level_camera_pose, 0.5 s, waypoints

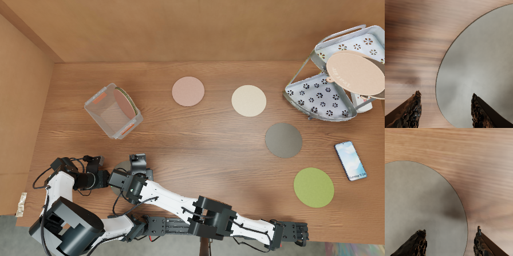R -278 901 54, -26 92 28, 96 23 14, 40. L -424 911 31, 21 98 5, 97 -22 14, 42. Camera 945, -6 96 27, 100 6 0
R431725263474592528596523514040 L394728258521598505597478514042

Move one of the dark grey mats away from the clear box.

R431728263474593527596523514040 L395729257521598505597478515042
